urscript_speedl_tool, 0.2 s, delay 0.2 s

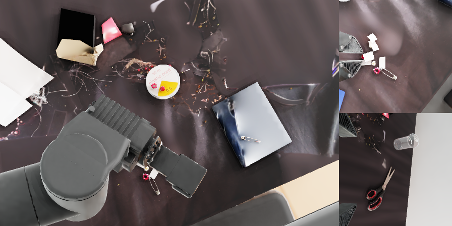R 290 635 309, -47 59 65, 82 2 58, 108. L -62 830 106, 0 100 0, -53 0 -85, 15. Camera 850, 0 98 21, 100 0 0

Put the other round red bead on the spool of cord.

speedl(in_tool([0.000, 0.000, 0.000, 0.00, 0.00, 0.00]), a=5) # right
rq_move(0) # right
speedl(in_tool([0.013, -0.003, 0.005, 0.00, 0.00, 0.00]), a=5) # left
rq_move(218) # left
